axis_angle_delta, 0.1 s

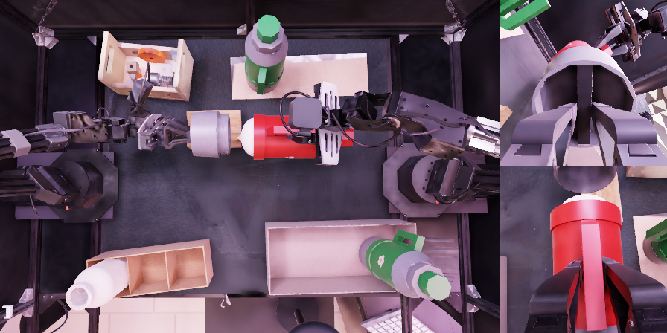R 102 -85 237, 1 64 -77, 100 -1 0, 14. L 105 119 185, -4 -100 1, -45 3 89, 13. Camera -13 -3 857, 7 0 -100, -2 -100 0

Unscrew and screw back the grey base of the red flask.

right position: -0.3 0.4 1.3; rotation: 0.76 -0.59 0.27 0.8; gripper: 0.0
left position: -0.5 -0.1 0.7; rotation: -0.28 0.96 -0.03 1.4; gripper: 0.0
